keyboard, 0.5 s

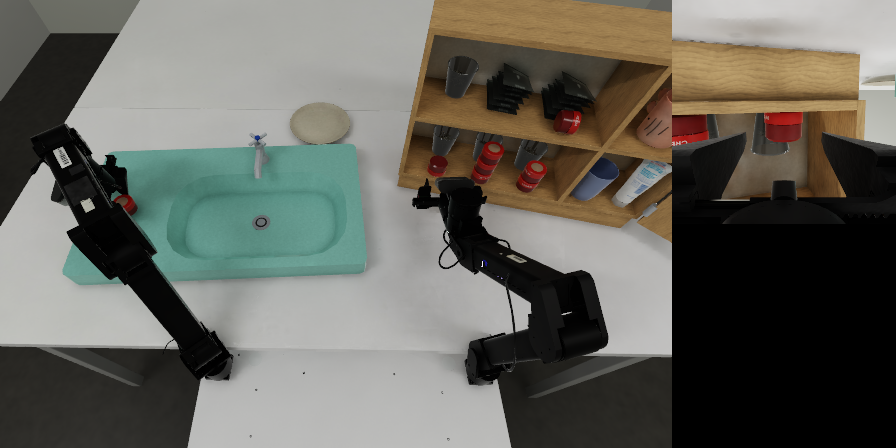R 267 743 607, -2 26 97, -100 0 -2, 73. L -520 746 545, -1 98 18, 5 18 -98, 48. Camera 837, 0 84 54, 100 0 0

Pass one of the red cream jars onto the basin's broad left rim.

R> w8 L> z13
